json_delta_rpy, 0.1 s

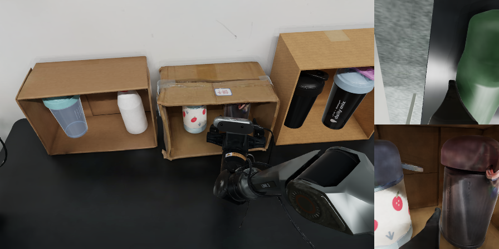R 543 -83 76, 98 -19 -11, -19 -98 1, 83. L 274 519 32, -18 -3 -98, 18 -98 0, 47. Camera 15 44 635, 68 1 -73, -2 -100 -3

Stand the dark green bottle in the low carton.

{"right": {"position": {"x": -13.5, "y": -2.5, "z": 1.6}, "rotation": {"roll": 0.6, "pitch": 1.3, "yaw": 0.0}}, "left": {"position": {"x": 2.6, "y": -3.0, "z": 7.9}, "rotation": {"roll": -0.4, "pitch": -0.4, "yaw": -0.2}, "grip": 0.31}}
